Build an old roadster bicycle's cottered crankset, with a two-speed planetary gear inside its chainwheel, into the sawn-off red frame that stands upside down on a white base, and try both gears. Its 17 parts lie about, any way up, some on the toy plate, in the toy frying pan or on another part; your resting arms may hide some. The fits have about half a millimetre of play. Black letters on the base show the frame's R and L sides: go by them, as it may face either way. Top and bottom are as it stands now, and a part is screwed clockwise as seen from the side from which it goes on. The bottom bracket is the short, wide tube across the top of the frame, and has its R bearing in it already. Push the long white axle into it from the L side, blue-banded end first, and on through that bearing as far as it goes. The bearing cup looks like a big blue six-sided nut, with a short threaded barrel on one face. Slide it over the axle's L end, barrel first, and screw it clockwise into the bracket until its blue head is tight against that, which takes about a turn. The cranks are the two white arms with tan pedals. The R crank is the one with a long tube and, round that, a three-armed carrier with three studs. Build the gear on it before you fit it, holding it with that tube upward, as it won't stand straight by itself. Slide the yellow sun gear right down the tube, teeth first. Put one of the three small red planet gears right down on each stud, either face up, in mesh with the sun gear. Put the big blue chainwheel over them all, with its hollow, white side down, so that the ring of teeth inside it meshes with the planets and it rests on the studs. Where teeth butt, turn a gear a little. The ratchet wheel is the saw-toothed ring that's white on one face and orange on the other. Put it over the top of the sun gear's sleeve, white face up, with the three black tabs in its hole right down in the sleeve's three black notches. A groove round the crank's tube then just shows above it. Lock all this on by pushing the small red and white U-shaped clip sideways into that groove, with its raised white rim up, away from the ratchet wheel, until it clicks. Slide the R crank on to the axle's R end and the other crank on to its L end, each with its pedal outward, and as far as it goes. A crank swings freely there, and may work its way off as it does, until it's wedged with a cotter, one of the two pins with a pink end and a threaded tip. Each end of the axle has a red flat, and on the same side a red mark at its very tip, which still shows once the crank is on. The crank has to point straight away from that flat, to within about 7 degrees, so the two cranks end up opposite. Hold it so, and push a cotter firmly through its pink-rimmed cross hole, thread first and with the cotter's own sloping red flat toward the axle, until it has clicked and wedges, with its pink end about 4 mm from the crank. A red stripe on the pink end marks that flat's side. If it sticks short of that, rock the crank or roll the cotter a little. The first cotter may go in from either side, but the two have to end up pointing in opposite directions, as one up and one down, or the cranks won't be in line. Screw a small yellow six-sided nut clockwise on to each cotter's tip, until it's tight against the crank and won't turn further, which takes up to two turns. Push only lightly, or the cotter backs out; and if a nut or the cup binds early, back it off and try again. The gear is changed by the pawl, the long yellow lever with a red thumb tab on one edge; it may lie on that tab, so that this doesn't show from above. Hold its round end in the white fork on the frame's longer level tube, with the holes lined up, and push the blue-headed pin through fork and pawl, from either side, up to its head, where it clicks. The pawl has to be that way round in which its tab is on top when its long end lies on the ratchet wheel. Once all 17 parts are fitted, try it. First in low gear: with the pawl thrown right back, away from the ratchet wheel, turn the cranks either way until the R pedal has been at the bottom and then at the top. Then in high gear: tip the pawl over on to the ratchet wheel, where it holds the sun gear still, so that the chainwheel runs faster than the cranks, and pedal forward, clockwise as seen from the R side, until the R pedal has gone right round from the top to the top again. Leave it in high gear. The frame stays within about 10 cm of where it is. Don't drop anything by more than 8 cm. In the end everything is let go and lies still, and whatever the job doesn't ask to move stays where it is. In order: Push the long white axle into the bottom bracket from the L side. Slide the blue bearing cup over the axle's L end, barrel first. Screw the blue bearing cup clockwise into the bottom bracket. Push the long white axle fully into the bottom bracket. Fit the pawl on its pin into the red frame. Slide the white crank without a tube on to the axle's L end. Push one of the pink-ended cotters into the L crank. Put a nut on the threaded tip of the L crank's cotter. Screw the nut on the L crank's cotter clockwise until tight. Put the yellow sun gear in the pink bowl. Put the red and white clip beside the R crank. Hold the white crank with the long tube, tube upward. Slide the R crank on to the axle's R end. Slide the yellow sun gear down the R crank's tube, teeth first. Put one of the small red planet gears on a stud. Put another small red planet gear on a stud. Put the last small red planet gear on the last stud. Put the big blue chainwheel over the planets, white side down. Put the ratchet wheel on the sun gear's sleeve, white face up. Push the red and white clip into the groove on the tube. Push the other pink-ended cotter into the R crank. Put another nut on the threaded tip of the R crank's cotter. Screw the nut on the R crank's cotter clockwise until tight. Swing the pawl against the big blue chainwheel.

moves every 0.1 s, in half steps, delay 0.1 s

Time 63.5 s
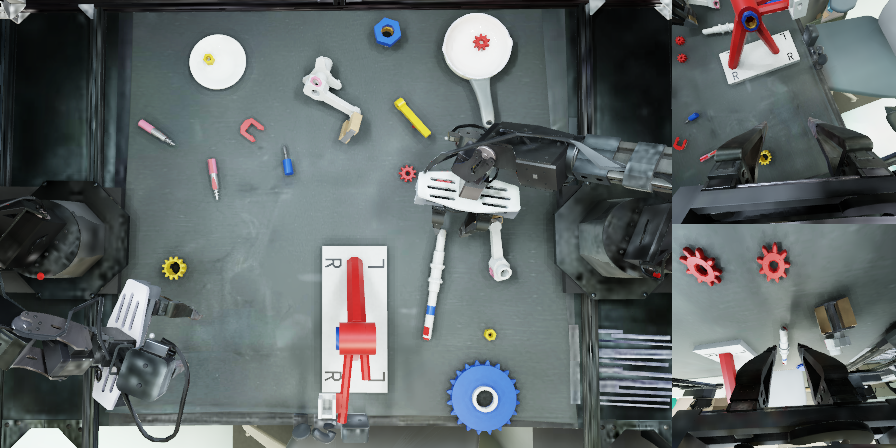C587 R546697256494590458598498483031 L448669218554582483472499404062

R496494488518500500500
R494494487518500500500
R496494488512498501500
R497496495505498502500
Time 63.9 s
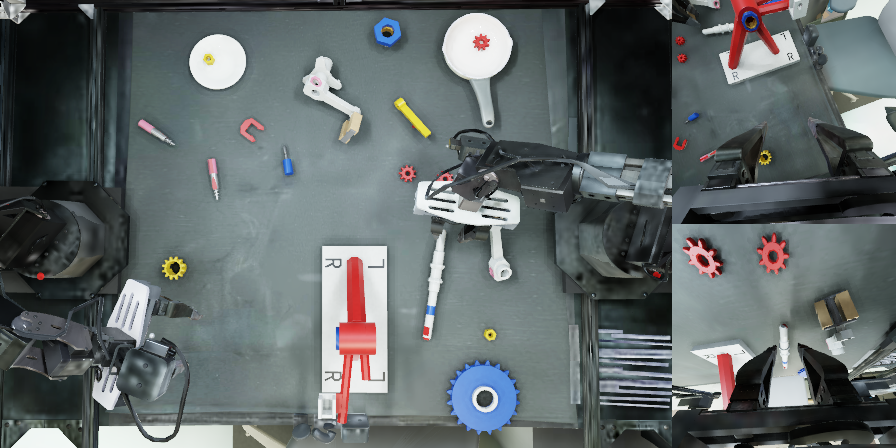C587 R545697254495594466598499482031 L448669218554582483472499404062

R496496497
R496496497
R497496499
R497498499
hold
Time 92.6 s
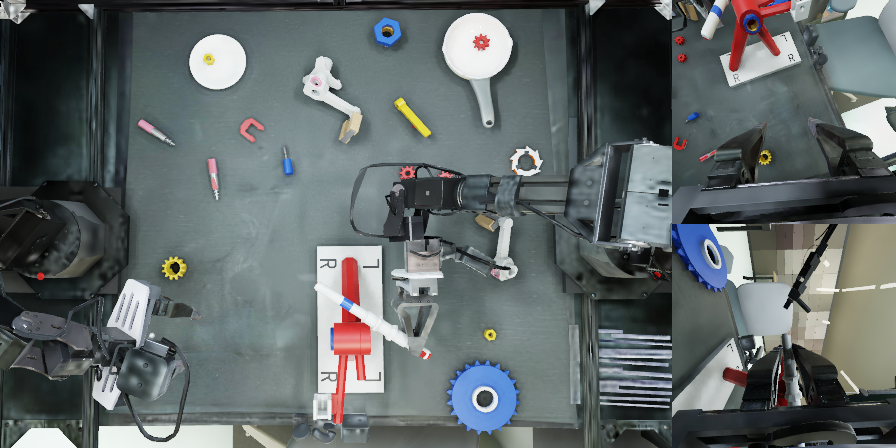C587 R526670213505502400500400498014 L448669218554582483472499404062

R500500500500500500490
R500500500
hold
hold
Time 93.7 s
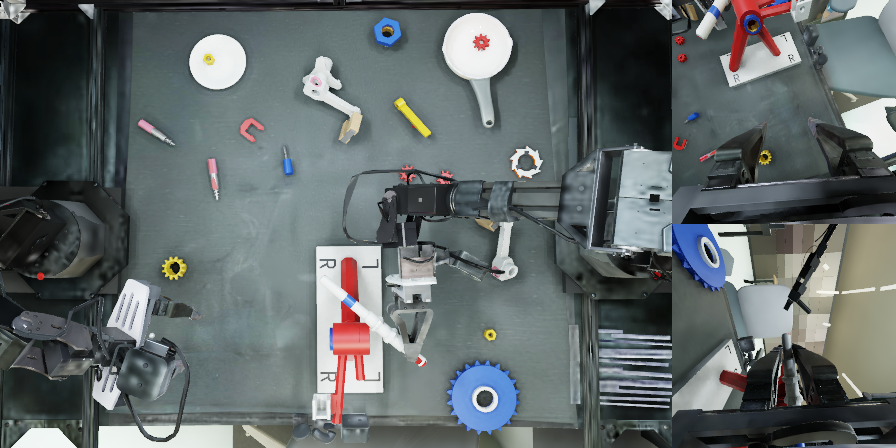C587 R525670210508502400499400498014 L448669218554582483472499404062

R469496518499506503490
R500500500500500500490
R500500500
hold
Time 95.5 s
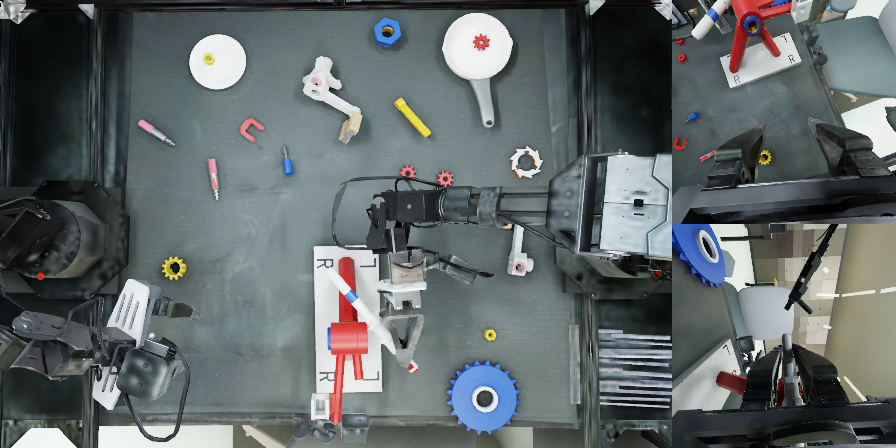C587 R522670209510502401499400497014 L448669218554582483472499404062

R497498504500500500517
R497498504500502500513
R499498503
hold
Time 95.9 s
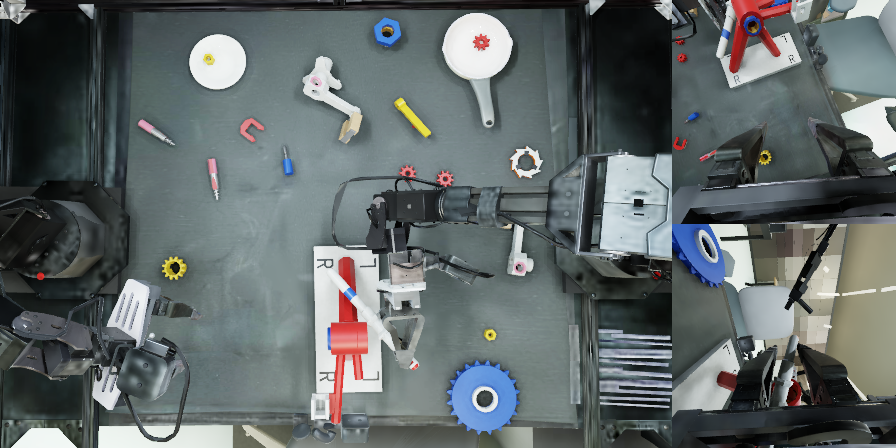C587 R522670209510503401498400497029 L448669218554582483472499404062

hold
hold
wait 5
R501498502500500500470
R501498502500500500470
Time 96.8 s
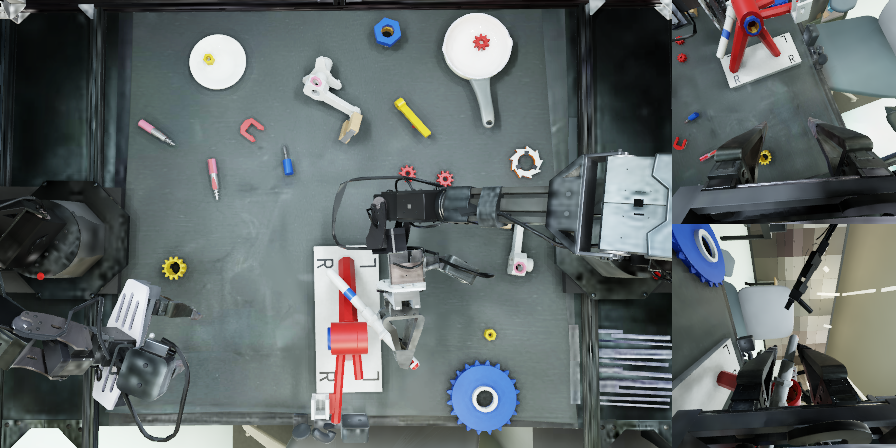C587 R522670209510502400498400497023 L448669218554582483472499404062

R501498502501500502483
R499498503501500502487
R501500502500500500487
R499500503500500500487
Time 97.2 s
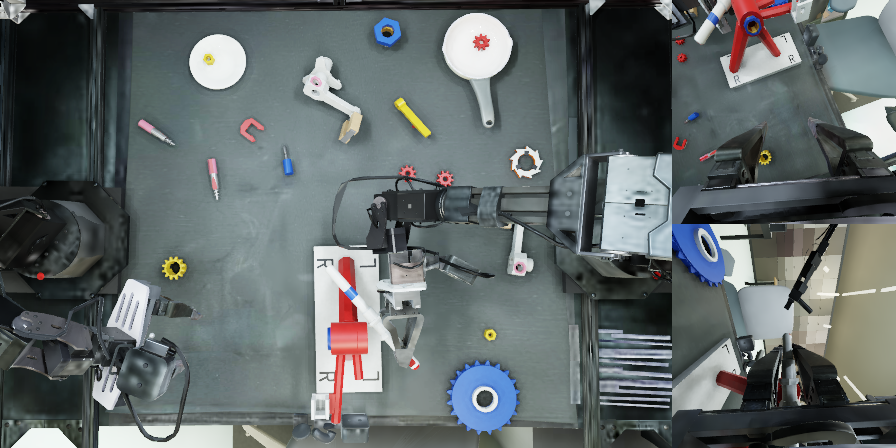C587 R522670209510502400499400497014 L448669218554582483472499404062

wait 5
R506496504
R513492507
R517488512
R519488511
R521484514
R524482517
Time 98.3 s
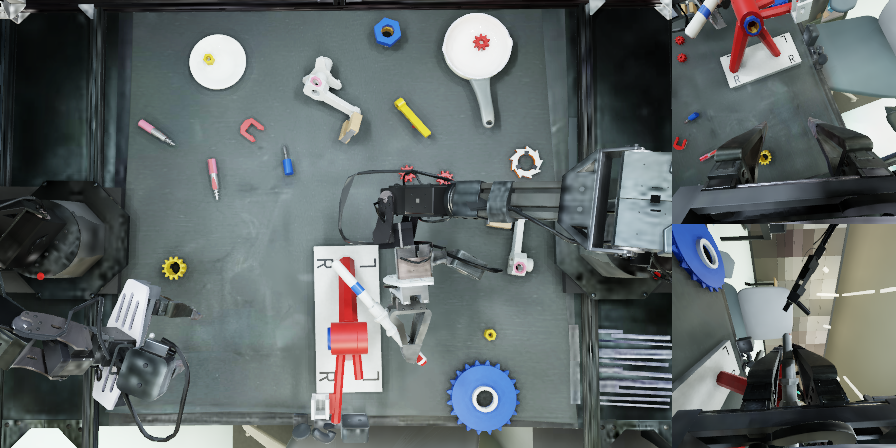C587 R525668211510503400499400497014 L448669218554582483472499404062

R528480520
R530478519
R520486512
R510494506
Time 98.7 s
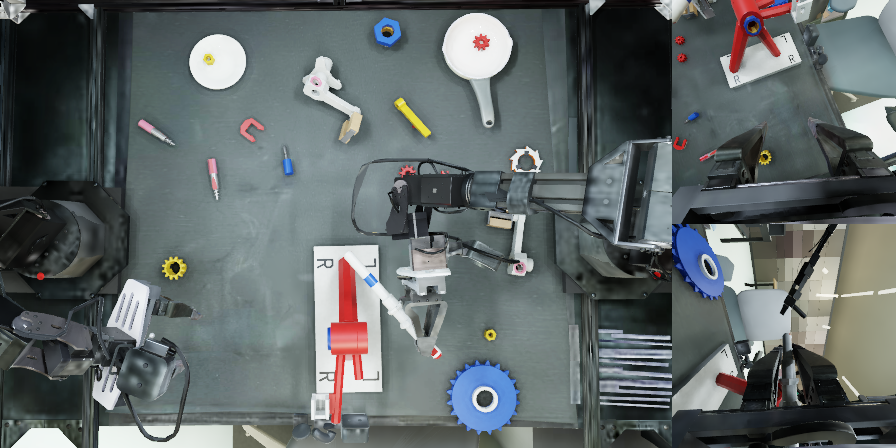C587 R529664214509503400500400497014 L448669218554582483472499404062

R504502500
hold
hold
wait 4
R487494506510500515490 L510490506500496496472
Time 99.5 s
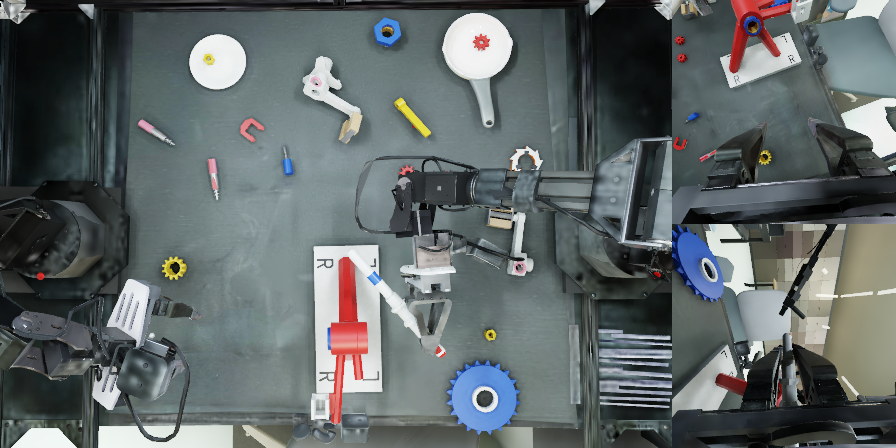C587 R530664214509503400499400497014 L448669218554582483472499404062

R477486512522500529490 L519480511501492493472
R455476522536502549490 L530464521503486487484
R445474528544502561490 L539454525504482482500
R434474533548502565490 L547448530507480479500
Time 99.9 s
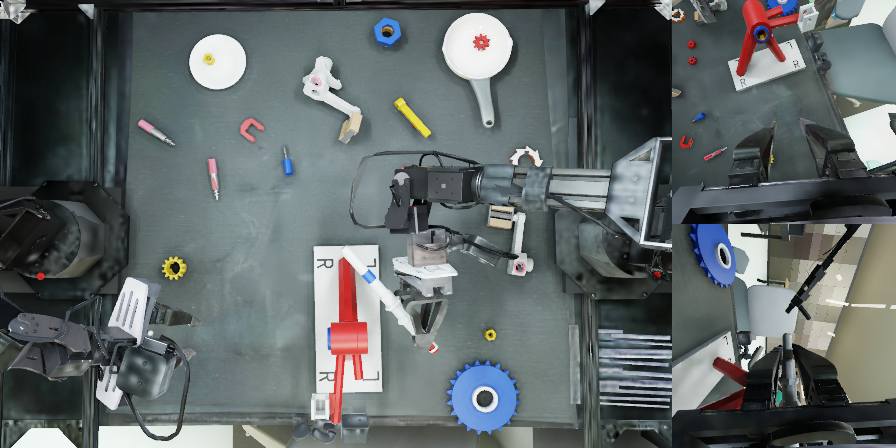C587 R526662216508518402517403484014 L451666220559580487477501403035

R430476535551502566490 L549444531507480479500
R425480538553502565490 L552440532509480478500
R423482539555500564490 L551440535509478478500
R417490540556498563490 L552440537509478478500
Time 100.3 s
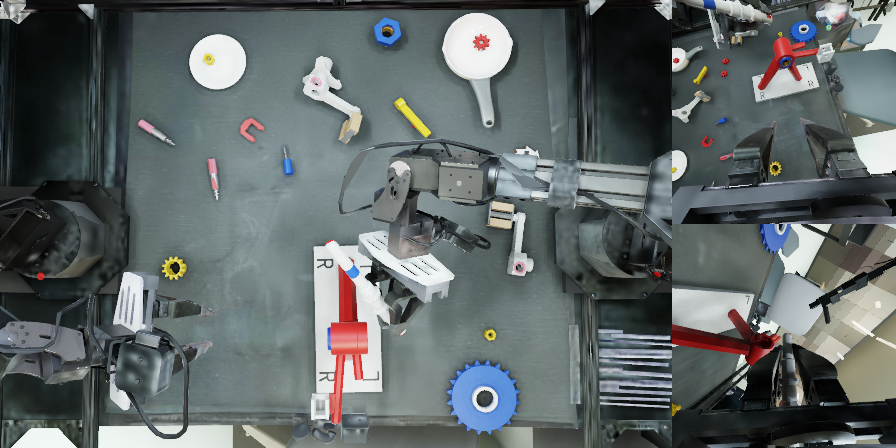C587 R515660223495547412549424457014 L458657225569572497489507401035

R414494539558496562490 L552440537507478479500
R410502539561492559490 L552440537507478479500
R406506540563490558490 L552442537507478479500
R401520543563488554490 L553458534506482481500
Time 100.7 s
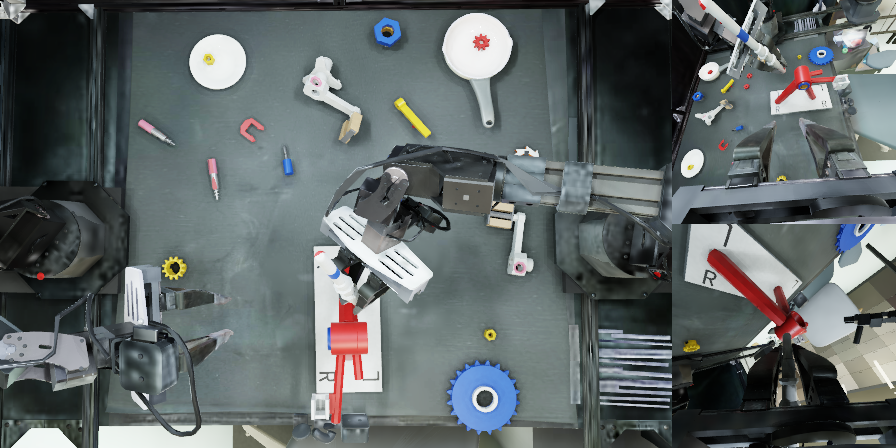C587 R502662231477569432570463439014 L467648230577564509503511401035

R397532545564484551490 L555474529505486484500
R409536537555484542490 L547492521504492489500
R421532531547486535490 L538498517502496495500
R450516516529490521490 L523496511
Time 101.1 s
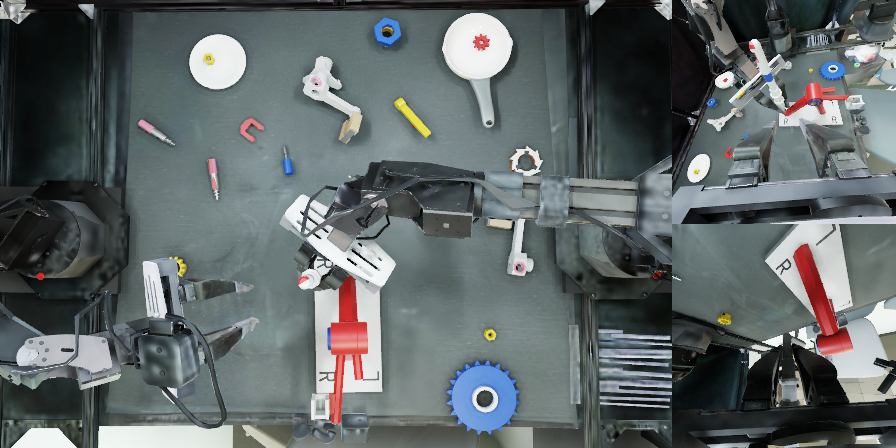C587 R488669239462581455579503439014 L475646234580558516510514401035

R471500505515494512490 L513494509
R481492498506496508490 L506490504
R485490496504496507490 L504488503
R486490494504496507490 L504488504
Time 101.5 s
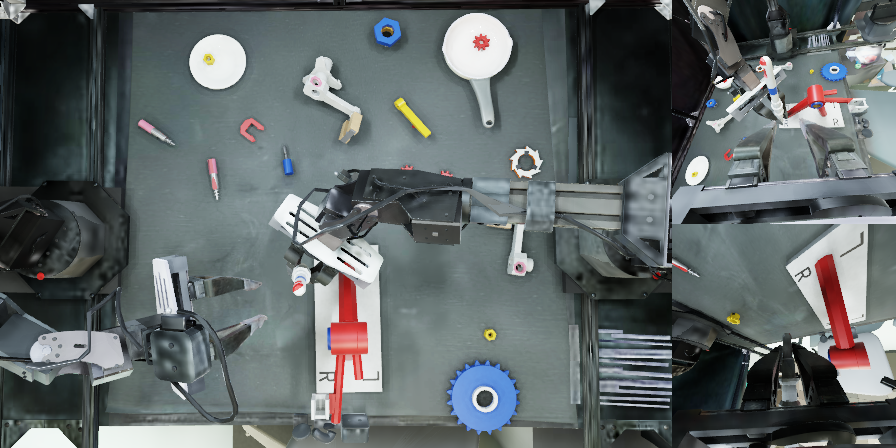C587 R484672240460583460580511442014 L476647234580558516511513401035

R486488494504496507490 L503490505
R489492496503498505490 L504492504
R493492495 L502496504
R497496499 L500498504
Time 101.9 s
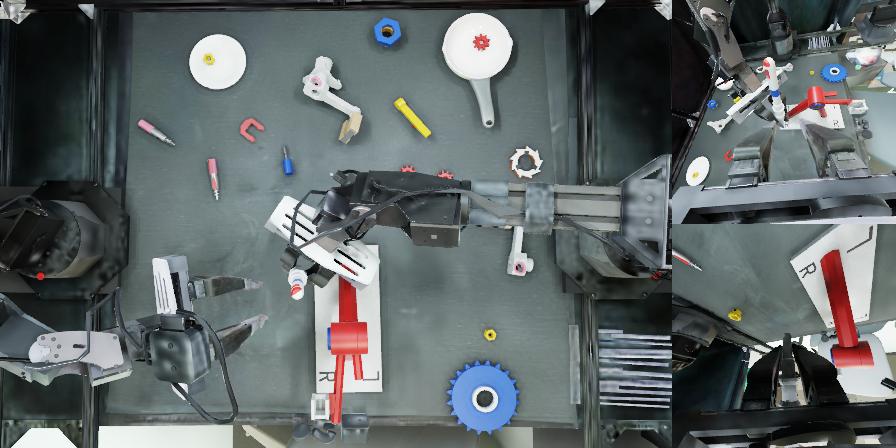C587 R483671240458582461581514443014 L477646235580557517511513402035

hold
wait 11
L513504512498508501500
L526508521496516502500
L533514530492516502500
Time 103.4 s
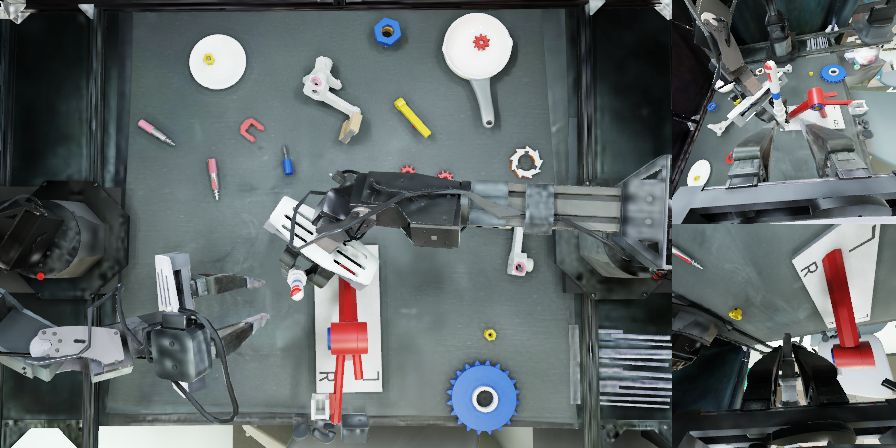C587 R483670240458582461581515443014 L478645236581557514507514401035

L530520529492516502500
L517518516493510504500
L516524505496504504500
L516528496
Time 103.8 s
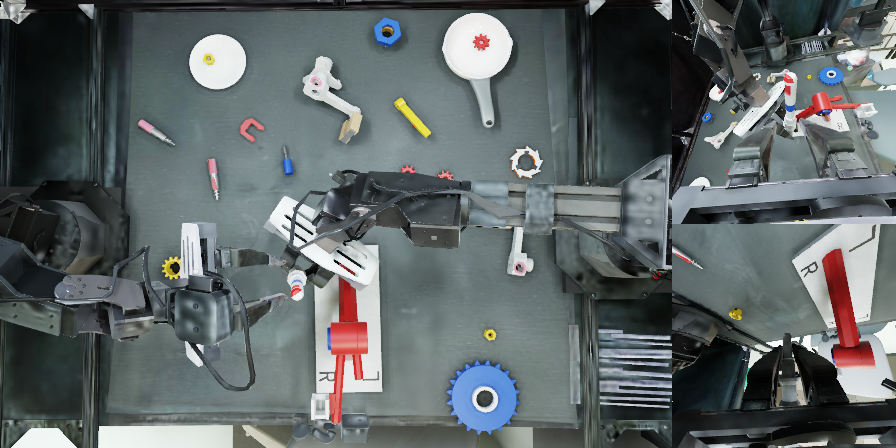C587 R483670240458582461581515443014 L484646241582557506500511401035

L518528495
L518522500
L515518499
L515516499
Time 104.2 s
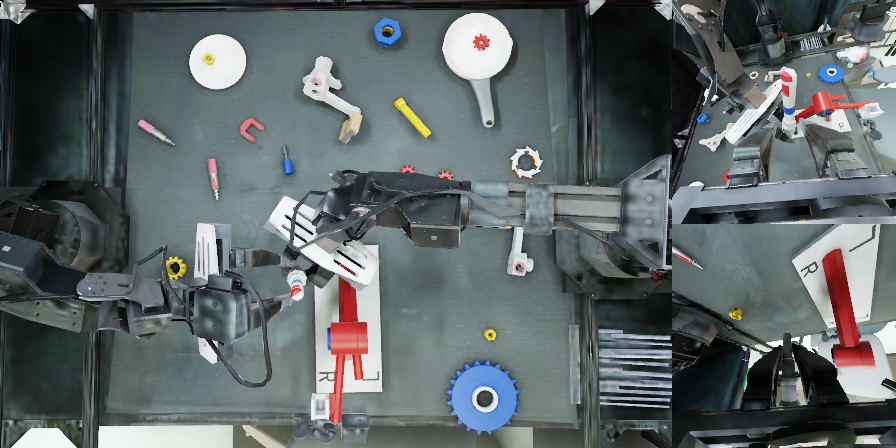C587 R483670240458582461581515443014 L486649241581558506499511401035

L515512499
L515512499
L514508497
L508506498
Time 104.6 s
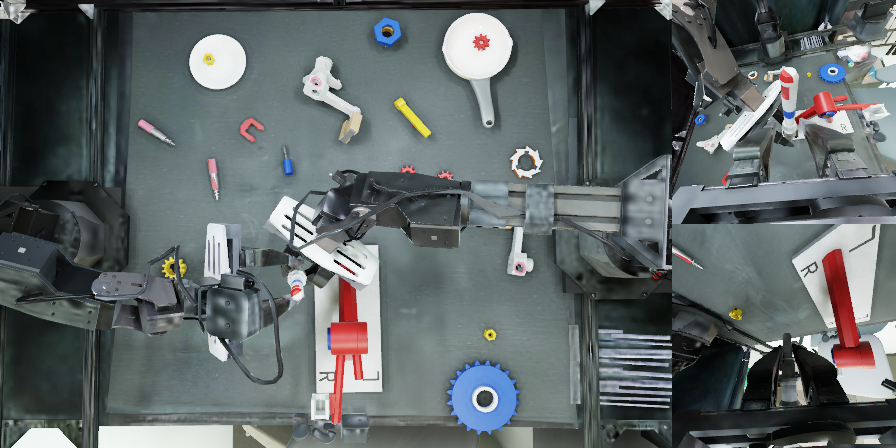C587 R483670240458582461581515443014 L489651241581558505498512401035

L504506500
L504504500
L503504501
L503504501496498502466
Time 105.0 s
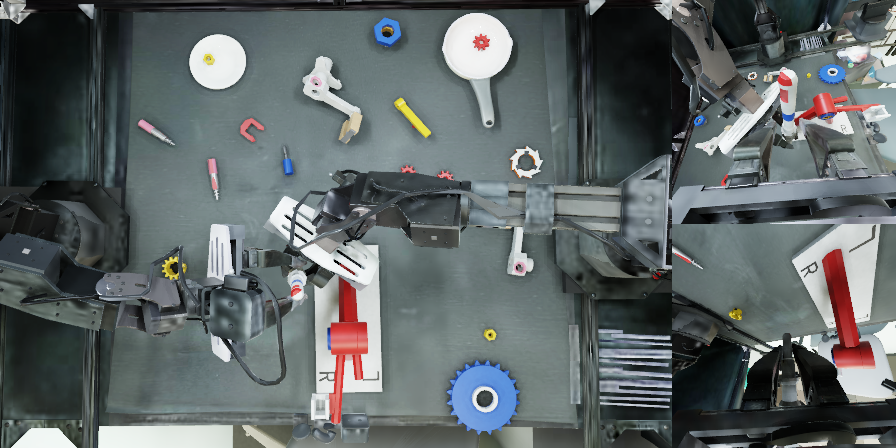C587 R483670240458582461581515443014 L489652241582558505498512401035

L501504502496498502466
L501502502498498501476
L502502499500500500476
L502502499500500500476
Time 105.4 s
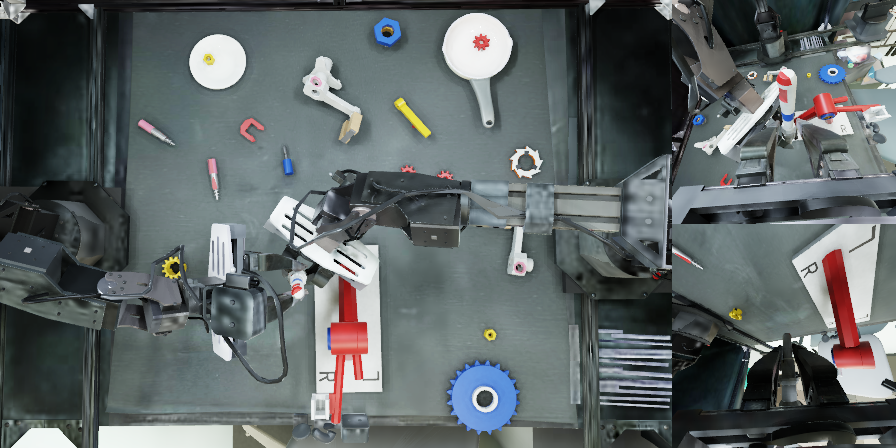C587 R483671240458582461581515443014 L489652241581558505499511401025

hold
hold
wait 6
L500500500500500500514
L500500500500500500509
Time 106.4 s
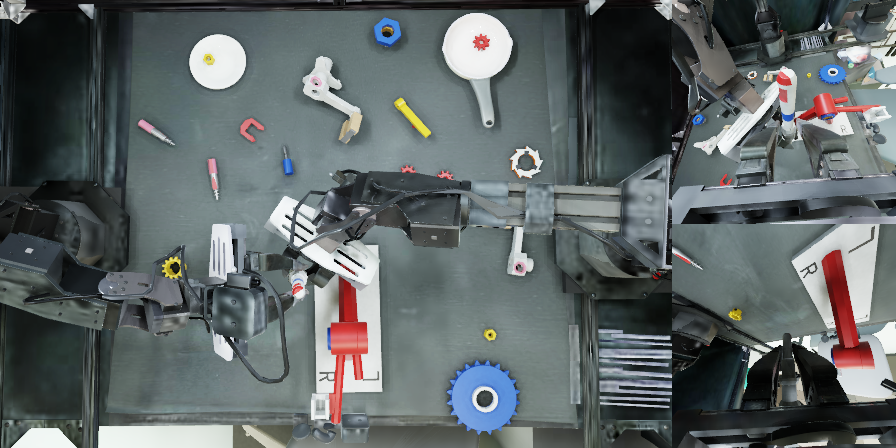C587 R483671240458582461581515443014 L490652241581558505499511401025

L500498500499500498507
hold
R501502497
L496502500
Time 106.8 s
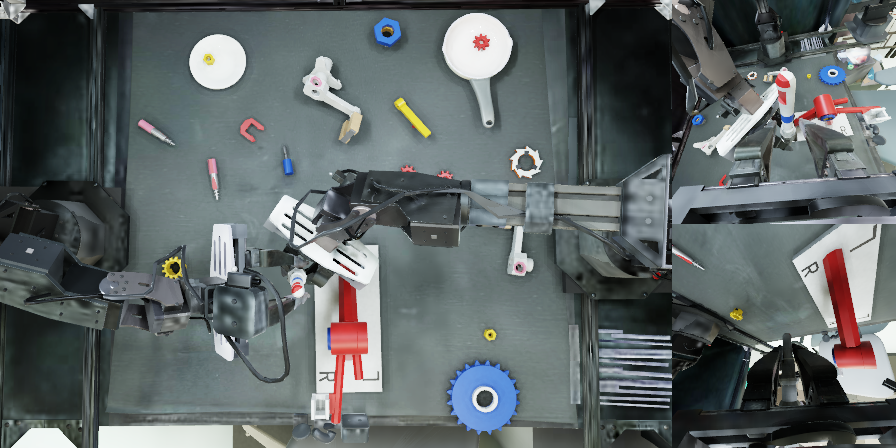C587 R482670240457582461580515442014 L490652241582558505499510401033

L499494498
L498482496
L499484498
L500484496
L502486495499502498467
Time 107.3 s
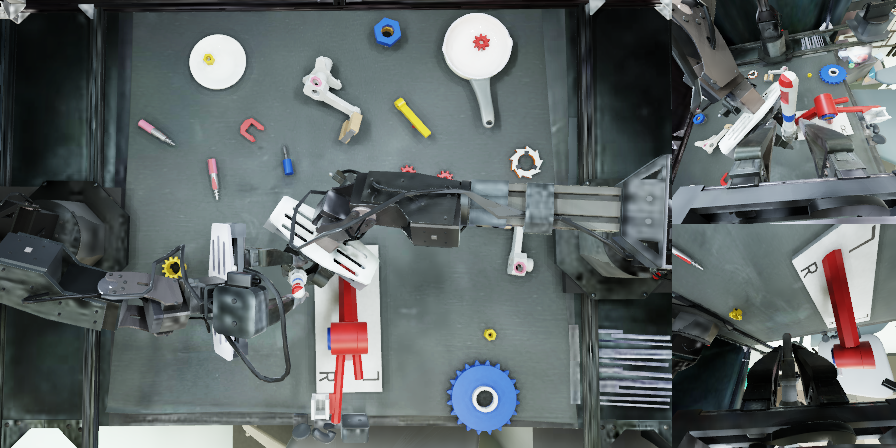C587 R483671240458582461581515443014 L489651241581559506500510401033

L502488495499502498467
L503488496499502498477
L503488496499500498477
L503488496501500497477
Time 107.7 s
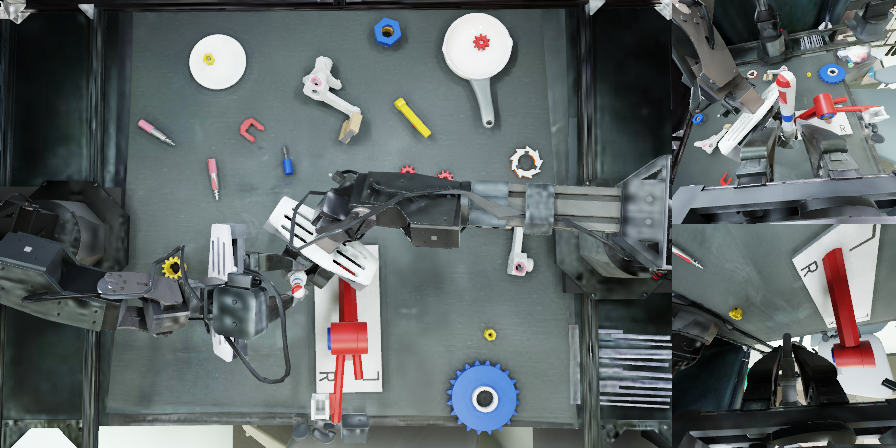C587 R483670240457582461581515443014 L489651241580559505499510401024

L504488498
R501504502 L504492498
R502506504 L503492501
R502506504 L502492499
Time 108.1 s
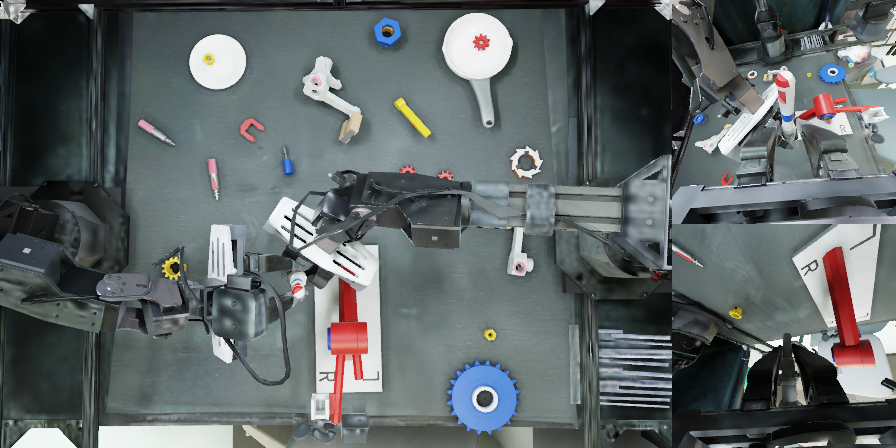C587 R483670239457582461581515443014 L489651240581559506499511401024

R501504502 L502496499
R501506502 L503494501
R501506502 L500496500
R500506504 L501496497
R501506502
R501506502
R501508502
R500508504
R500508504 L500500500498502501514
R501508502 L500500500497500499509
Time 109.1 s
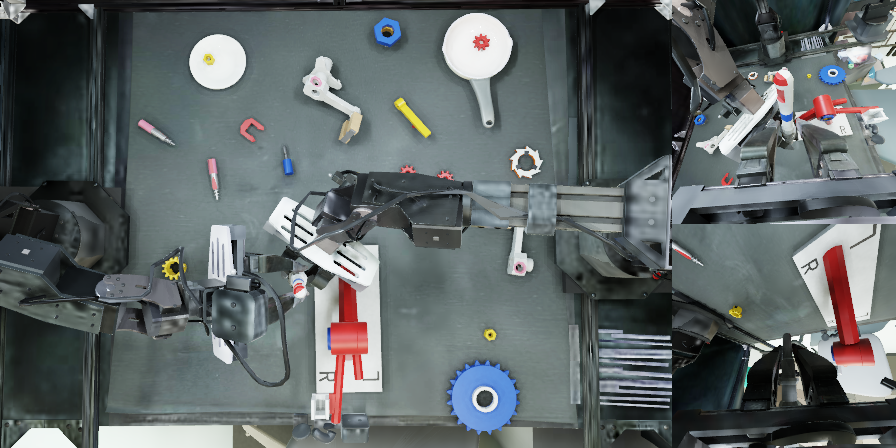C587 R483669239457581461581515443014 L490650240581558506499511401025

R500508504 L499502503500500500507
R501508502 L495520503
R501506502 L495518503
L495518503
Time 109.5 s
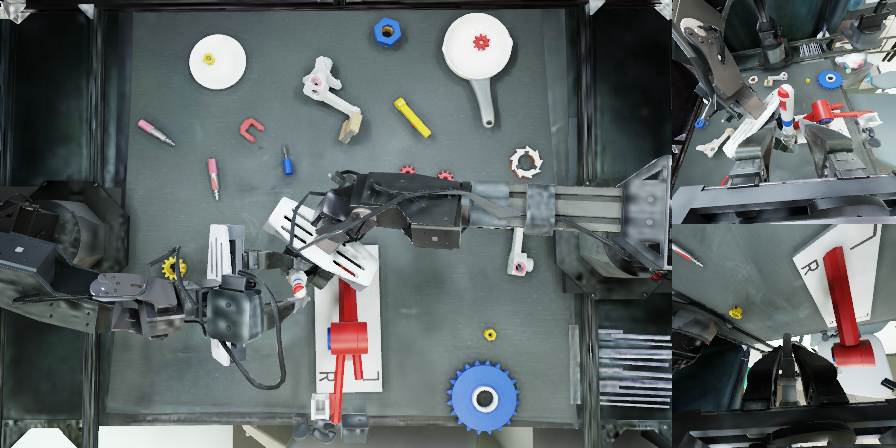C587 R482670239457582461581515443014 L490647240583556505499510400033

L496504500
L497490499
L501476497
R503504501 L504462494500498500500
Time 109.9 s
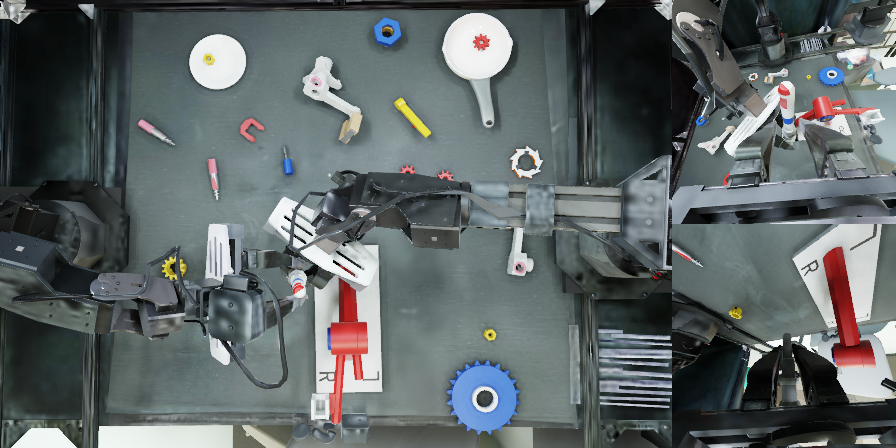C587 R482670239457582461581515443014 L490648241581558505499511401033

L504470494
L502480495
L502488495499500498467
L502490495499502498467
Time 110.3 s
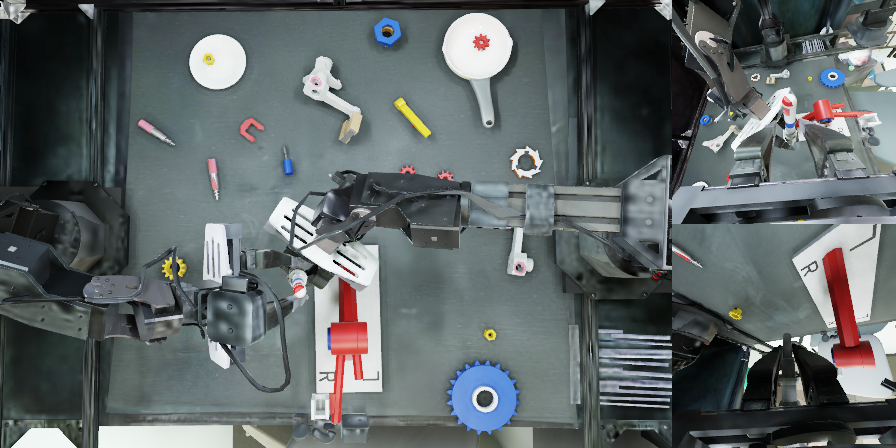C587 R483670240457582461581515443014 L490645241580559507501511401026

L503490492499502498482
L502490495500502496487
L502492495501502497487
L504490498501502497487
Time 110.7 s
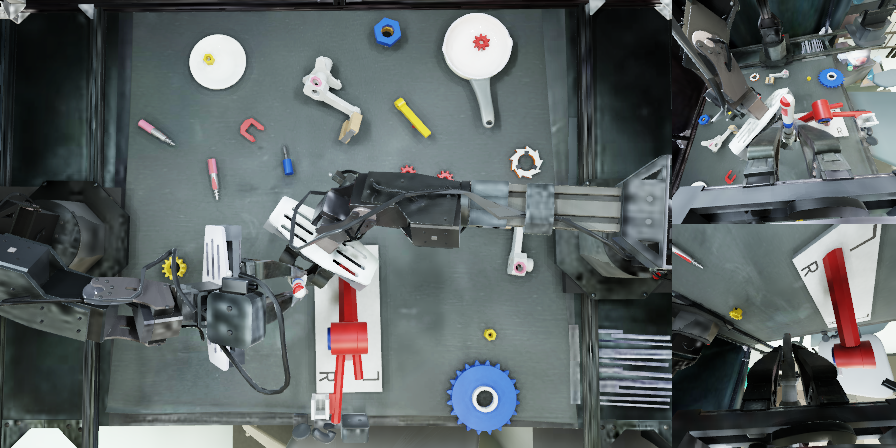C587 R482670240457582461581515443014 L490645240580559506500510401014

L504490498
L502494499
L503492501
L502492499
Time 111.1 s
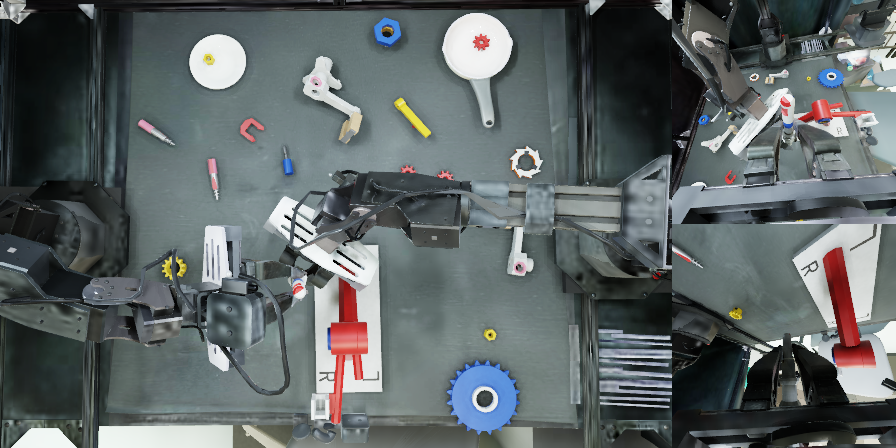C587 R482670240457582461581515443014 L490645240580559506500510401014

L501492497
L502494499
L503492501
L502494499
L500496500
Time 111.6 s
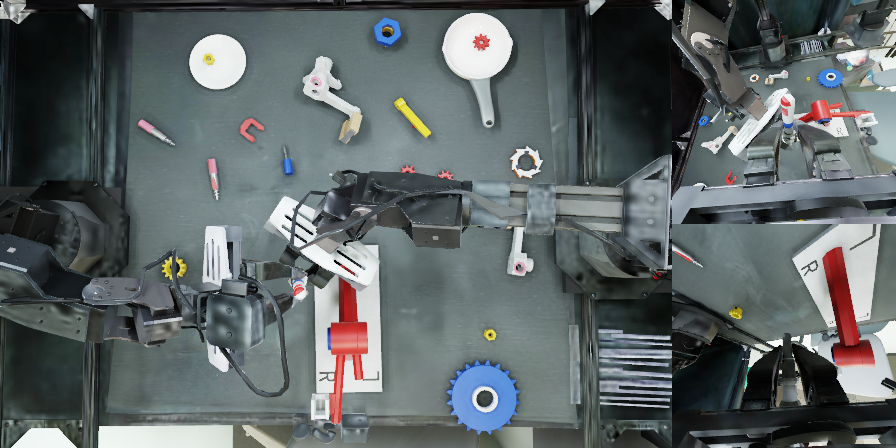C587 R483670240457581461581515443014 L490644240581559506499511401014

hold
L500496500
R500506500
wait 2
R498504501
hold
R498504501
R498504501500500500517
R499504503502500499517
R499504503502500499513
R498504501 L496522502501498506490
L496524502501498506490
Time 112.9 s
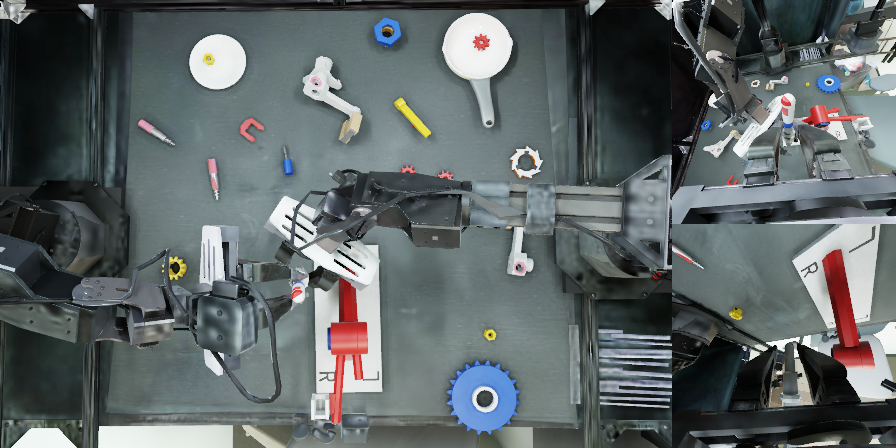C587 R483670240458582462581515443029 L490640240583556505499511401014

L498524501501498506490
R497496499 L498520501
R509476509 L496516502
R520458517 L496510502
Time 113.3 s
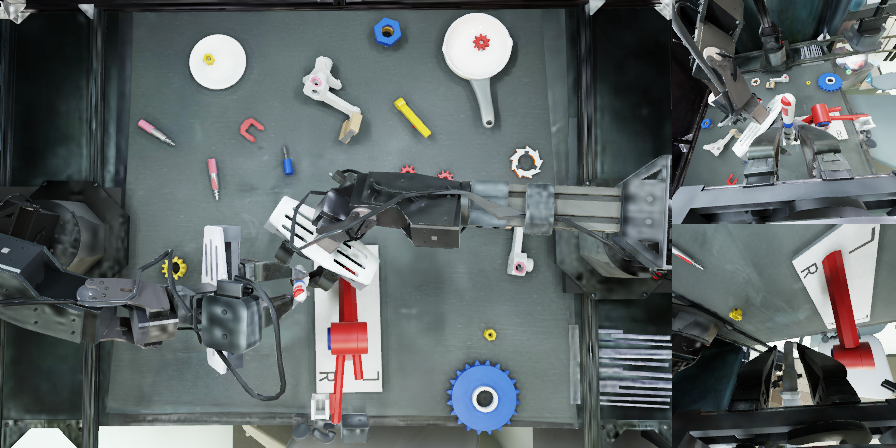C587 R483671240458582462581515443029 L490642240582557506500511401014

R524442526 L497510499
R525436532 L498508501
R516452528
R507468519
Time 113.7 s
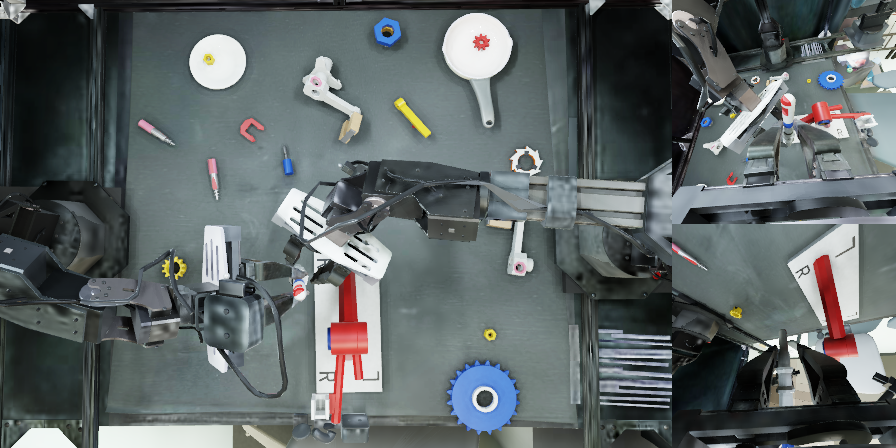C587 R487665242459583461582514444029 L490643240581558506500511401014

R501480511
R499484507
R500484509
R499484507
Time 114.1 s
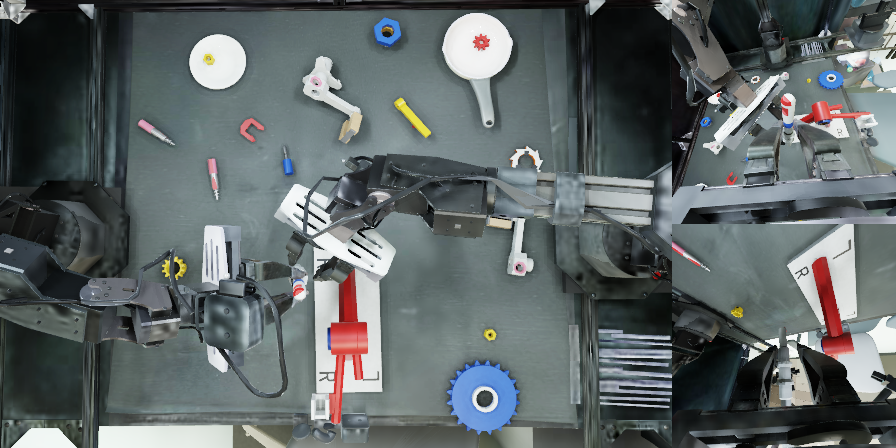C587 R488663243459583461582514444029 L490643240581558506500511401014

R499486507
R498488505
R499496503
R498496501
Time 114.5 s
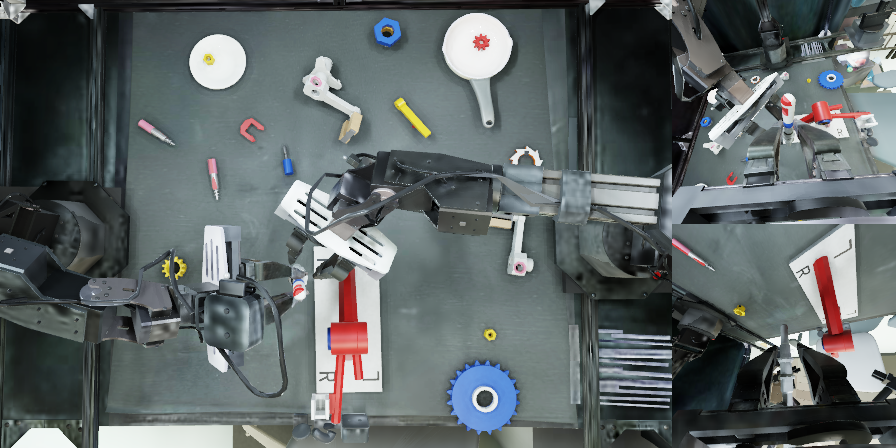C587 R488662244458582461581515443029 L490643240581558506500511401014

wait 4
R518478509 L479480506486492494490
R536458518502500499500 L458460514470484486490
R572446518512498501500 L443438524453476479490
R600450512521496498500 L437428531443472475490
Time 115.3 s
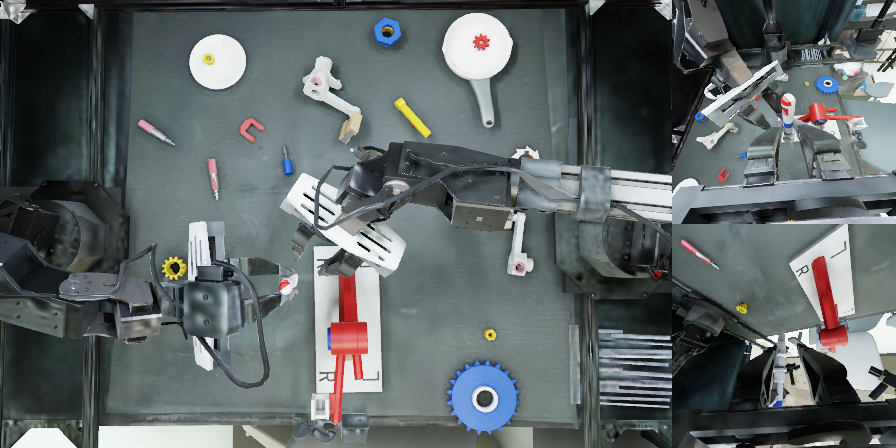C587 R491655246457582463581517444029 L486640241583555504506499400014

R617456502530494498500 L447434538437468478490
R622460497536492500500 L456438538436466479490
R623466485539486503500 L474448538436464480490
R622466484543484505500 L489458537436466485490
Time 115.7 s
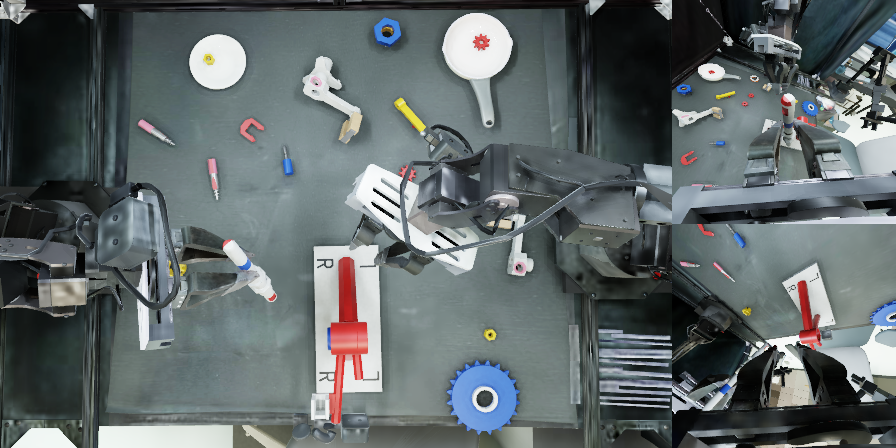C587 R510644248455586478581529449029 L477628246590544502522459412014

R619466483548482507500 L510468533436466489490
R617466484552480510500 L524476535436464492490
R606470478558474513500 L547476532436464494490
R594470477563468518500 L563478531436466494490
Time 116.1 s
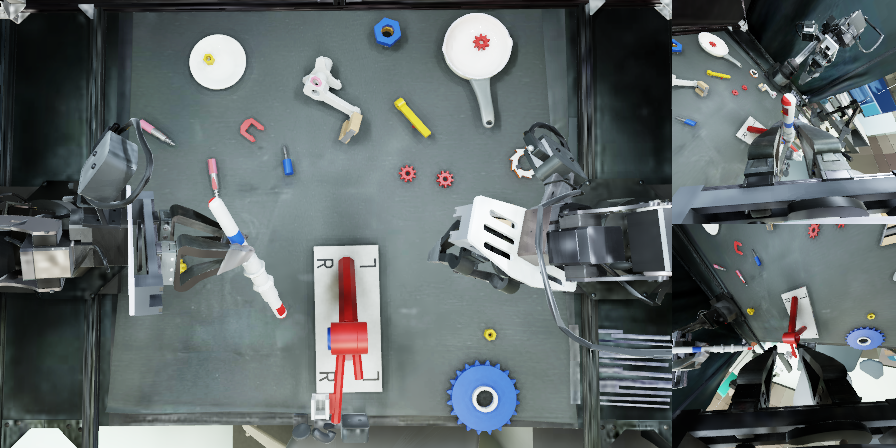C587 R531633246447585498581549468029 L478624251591541505536426443014

R564478472566466520500 L570486528449472497490
R538484470568466520500 L568492524459478498490
R500496464572470518500 L545486513479488497490
R472504458576476518500 L522486509492494497490
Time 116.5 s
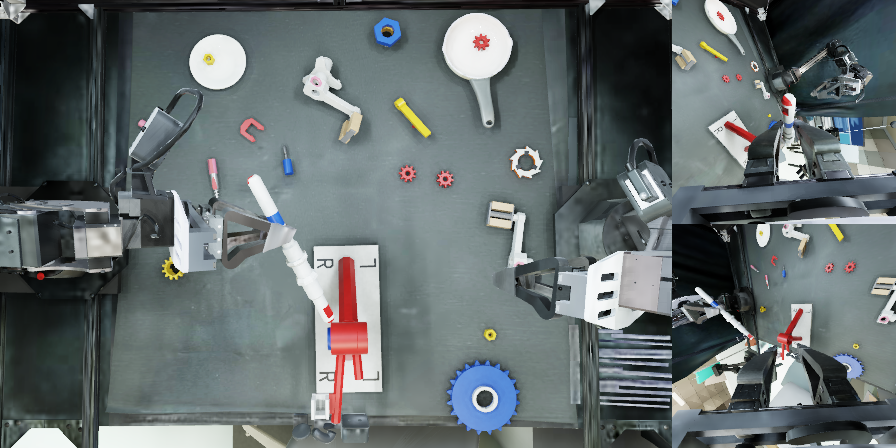C587 R543625242433573516574567503029 L488625255590543507543413475014

R439514454580486516500 L509482504
R420522448584492516500 L506484504
R399530446583502514500 L507484505
R387532445581504515500 L504482504
